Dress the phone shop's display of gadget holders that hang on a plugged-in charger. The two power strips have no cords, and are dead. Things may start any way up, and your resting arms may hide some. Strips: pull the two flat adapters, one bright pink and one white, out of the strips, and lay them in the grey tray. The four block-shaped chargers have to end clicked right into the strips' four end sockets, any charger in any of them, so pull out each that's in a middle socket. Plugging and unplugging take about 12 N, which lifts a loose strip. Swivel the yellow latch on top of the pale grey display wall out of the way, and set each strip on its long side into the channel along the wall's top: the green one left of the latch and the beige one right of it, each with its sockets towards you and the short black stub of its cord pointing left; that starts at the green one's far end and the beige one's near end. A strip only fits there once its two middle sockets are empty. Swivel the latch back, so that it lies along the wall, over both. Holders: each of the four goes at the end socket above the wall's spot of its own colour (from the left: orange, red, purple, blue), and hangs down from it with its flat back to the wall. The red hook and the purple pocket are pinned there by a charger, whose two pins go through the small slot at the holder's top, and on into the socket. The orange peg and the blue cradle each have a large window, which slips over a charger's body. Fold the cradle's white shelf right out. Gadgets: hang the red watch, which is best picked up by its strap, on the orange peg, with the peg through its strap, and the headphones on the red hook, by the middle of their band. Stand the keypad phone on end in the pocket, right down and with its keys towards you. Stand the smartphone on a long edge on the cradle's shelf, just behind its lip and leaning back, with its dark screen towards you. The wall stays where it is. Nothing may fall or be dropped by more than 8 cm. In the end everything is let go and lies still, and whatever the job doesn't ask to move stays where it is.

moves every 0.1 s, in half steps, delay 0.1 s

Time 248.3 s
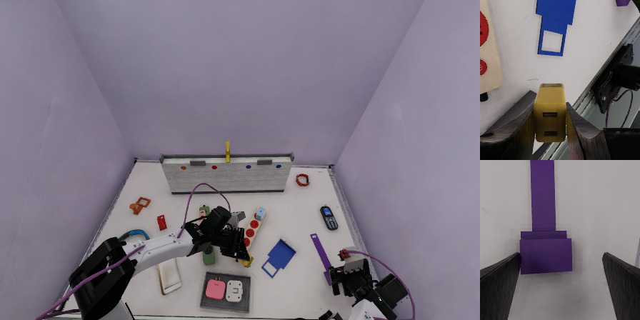C546 R597703308497563578596480520079 L510695317577564506561430464027

R496500500
hold
R496502498
R496502498
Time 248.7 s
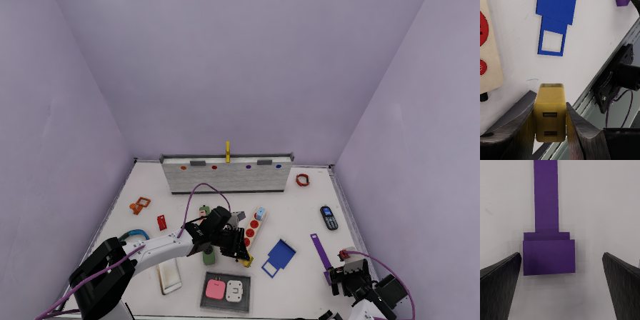C546 R597704308496562578596481520079 L510695317577564506561430464027

hold
R496502498
R498502497
R499502498
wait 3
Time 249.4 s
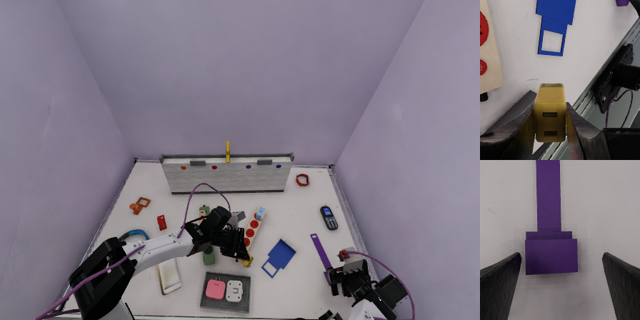C546 R596704308495563578596482520079 L510695317577564506561430464027

R496516500495498507500
R491528501491496512500
R491528501490496515500
R497528502491498512500
R503520505494498506500
R508516507497498502500
